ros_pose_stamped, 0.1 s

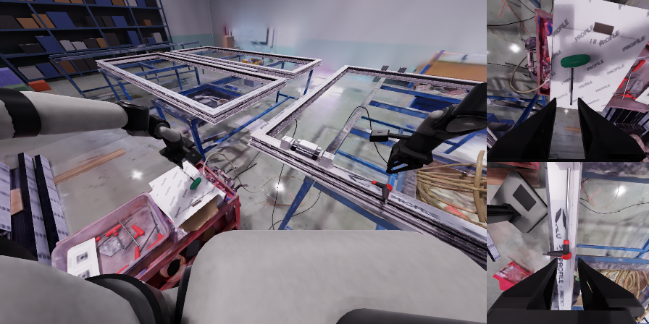R 369 -433 322, 1 0 -100, 77 -64 0, 33. L 434 294 269, 3 1 -100, -82 57 -2, 35. Base. Camera 65 61 664, 70 0 -72, 0 -100 0
right_pose: {position: {x: 0.3686, y: -0.4331, z: 0.3216}, orientation: {x: 0.904, y: 0.426, z: 0.004, w: 0.000}}
right_gripper: {position: 0.0330}
left_pose: {position: {x: 0.4344, y: 0.2938, z: 0.2692}, orientation: {x: -0.463, y: 0.886, z: -0.005, w: 0.017}}
left_gripper: {position: 0.0348}
base: {forward: 0.0000, left: 0.0000, turn_left: 0.000}

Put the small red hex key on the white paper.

right_pose: {position: {x: 0.3689, y: -0.4330, z: 0.3216}, orientation: {x: 0.904, y: 0.427, z: 0.004, w: 0.000}}
right_gripper: {position: 0.0335}
left_pose: {position: {x: 0.4323, y: 0.2940, z: 0.2678}, orientation: {x: -0.463, y: 0.886, z: -0.002, w: 0.014}}
left_gripper: {position: 0.0355}
